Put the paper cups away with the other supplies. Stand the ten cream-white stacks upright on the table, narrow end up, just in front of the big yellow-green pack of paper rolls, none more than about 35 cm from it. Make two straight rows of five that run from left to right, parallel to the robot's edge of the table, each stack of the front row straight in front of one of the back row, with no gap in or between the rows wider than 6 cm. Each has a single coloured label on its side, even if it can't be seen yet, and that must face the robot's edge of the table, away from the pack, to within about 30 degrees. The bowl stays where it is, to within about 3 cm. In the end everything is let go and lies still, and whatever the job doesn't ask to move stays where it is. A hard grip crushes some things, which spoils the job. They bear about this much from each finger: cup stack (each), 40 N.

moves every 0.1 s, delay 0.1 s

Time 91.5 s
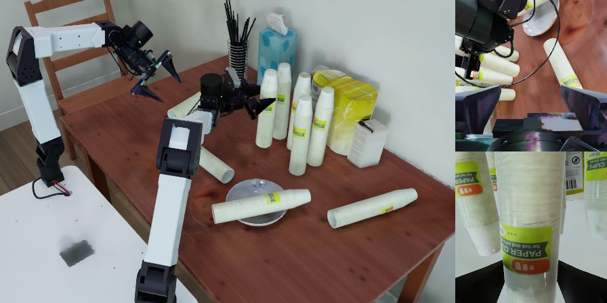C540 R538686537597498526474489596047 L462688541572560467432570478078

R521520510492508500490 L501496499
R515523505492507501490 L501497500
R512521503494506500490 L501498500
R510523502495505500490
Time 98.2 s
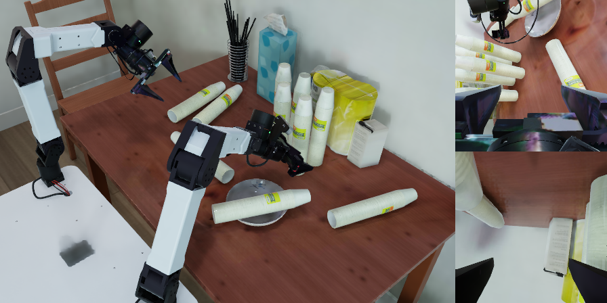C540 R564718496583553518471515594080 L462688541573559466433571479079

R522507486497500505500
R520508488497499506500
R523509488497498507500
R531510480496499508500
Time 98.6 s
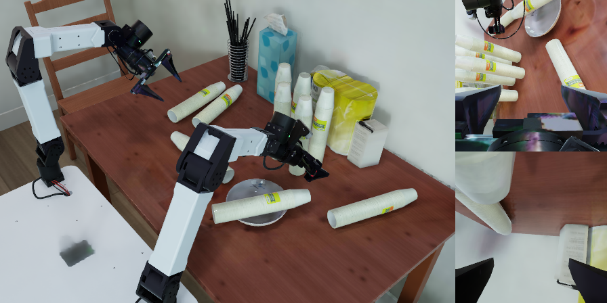C540 R574720490579559516469516594080 L462688541573559466433571479079

R521508485496500506500
R518509486497499506500
R520512487497497507500
R527513480497498508500
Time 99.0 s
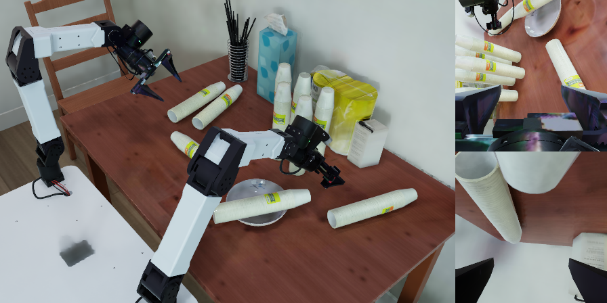C540 R583723484574565514467517593080 L462688541573559466433571479079

R520510483497500506500
R514511488498499505500
R511512494499498504500
R513512491499499504500
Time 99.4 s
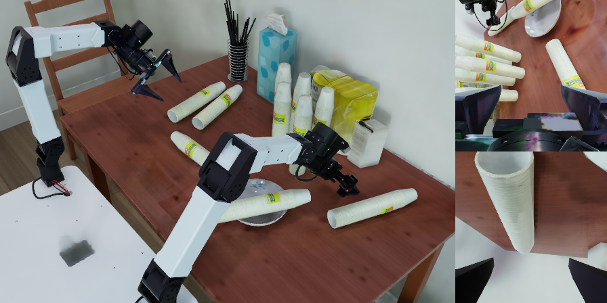C540 R589726479571570513466518592080 L462688541573559466433571479079

R512510490499500503500
R509507493499499503500
R505507498
R504508499
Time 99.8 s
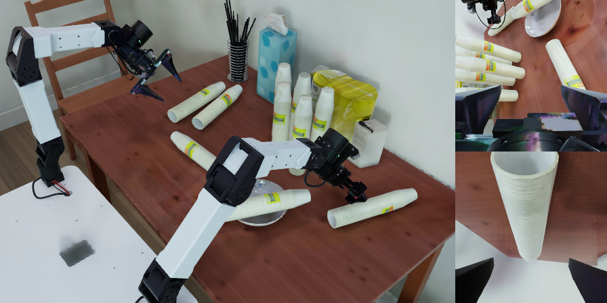C540 R592728476569571512465518592080 L462688541573559466433571479079

R505509498
R506509498
R507507498
R506505499501500501500
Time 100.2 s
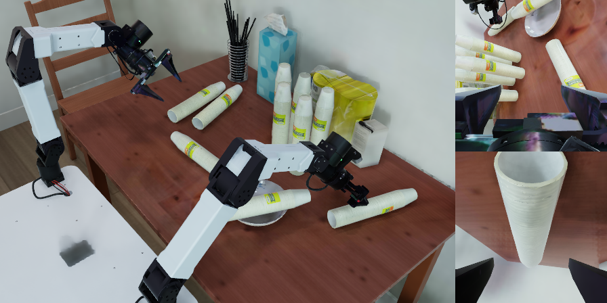C540 R594731475568572511465518592080 L462688541573559466433571479079

R504503500
R502503500
R500504501
R500503500
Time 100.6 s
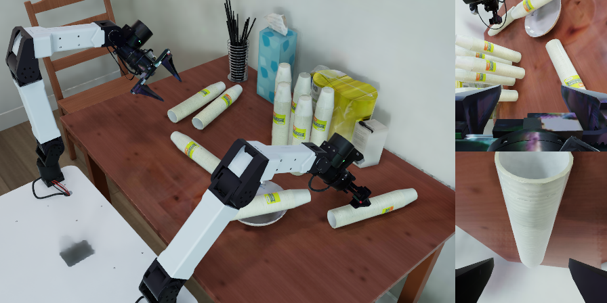C540 R595731475568572512465518592080 L462688541573559466433571479079

R500503500
R500503500
R501502500
hold
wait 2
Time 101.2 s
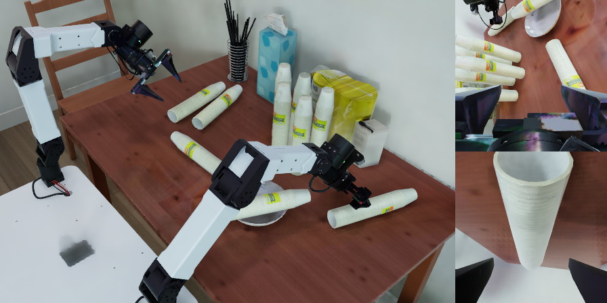C540 R595732475568573512465517592080 L462688541573559466433571479079

hold
R506511500
R511519500
R509517500
R509511501
R509508503
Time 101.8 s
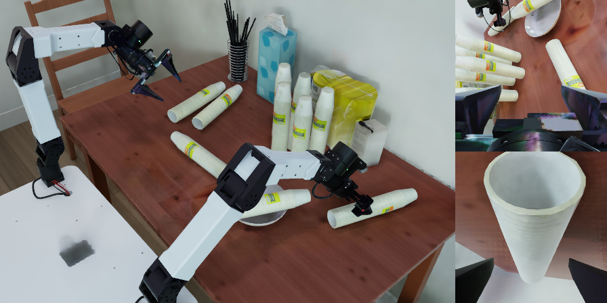C540 R598739475567573512465517592080 L462688541573559466433571479079

R509510502
R507509501
R505505501
R505503501
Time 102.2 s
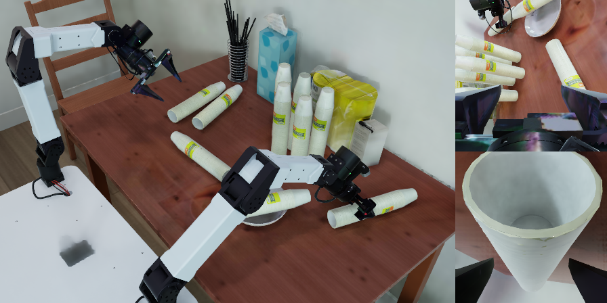C540 R600742475567573512465517592080 L462688541573559466433571479079

R505504501
R505505501
R505506501
R505504501
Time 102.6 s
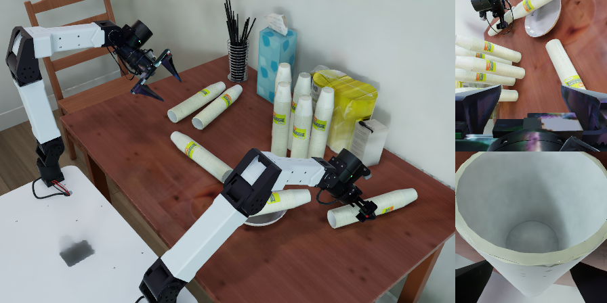C540 R601744475567573512465517592080 L462688541573559466433571479079

R503501501500500499460
R502499501500500499460
R501499501500499499463
R501499501499499499479
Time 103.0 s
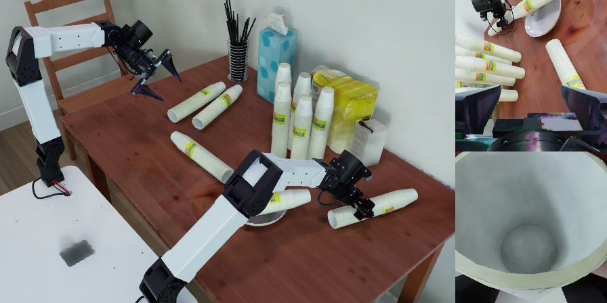C540 R602745475567573512465517592050 L462688541573559466433571479079

R501499501500500499480
R501499500500500499480
hold
hold
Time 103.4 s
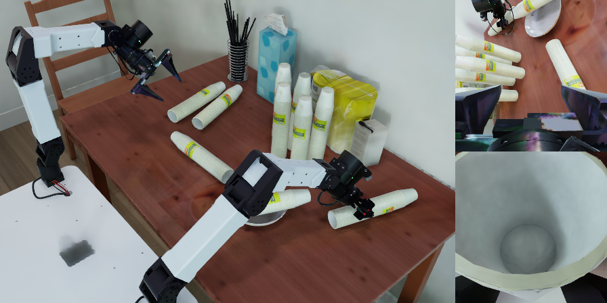C540 R602745476567573512465517592049 L462688541573559466433571479079

hold
hold
R500489500
R500479500
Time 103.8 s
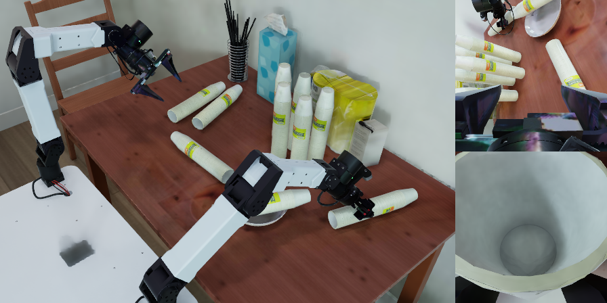C540 R602745476567573512465517592049 L462688541573559466433571479079

R498464504504500499490
R497452509508500498490
R498466509507500498490
R498486506504499500490
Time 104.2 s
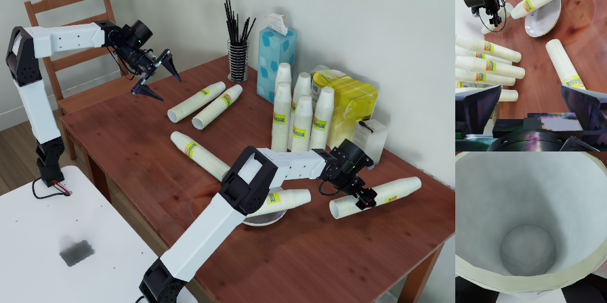C540 R602731478569570516465513593049 L462688541573559466433571479079

R498500502
R498501501
hold
hold
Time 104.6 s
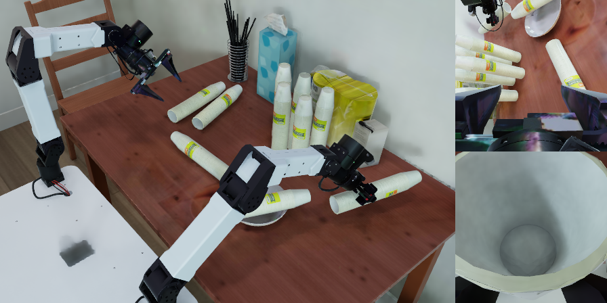C540 R602731478569570517465512593049 L462688541573559466433571479079

hold
hold
hold
hold
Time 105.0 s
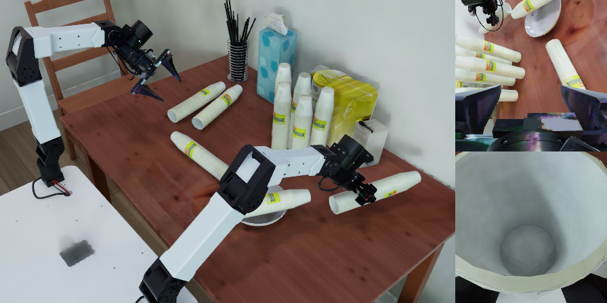C540 R601732478568571517464511593049 L462688541573559466433571479079

R506498504506498495490 L512496497502503492500
R511497509512495491490 L523492495503505485500
R512489512515492487490 L531487493503507480500
R510481513516491485490 L532485493504507479500
R504473515517491485490 L532486494504508479505
